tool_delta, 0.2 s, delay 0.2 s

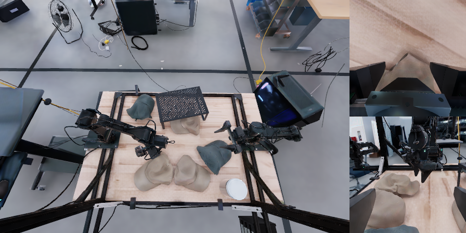R 243 736 213, -98 0 -19, -19 5 98, 80. L -136 869 185, 4 99 -12, 89 2 46, 80. Camera 927, 0 90 43, 100 0 0

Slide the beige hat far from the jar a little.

L492502538500500501500
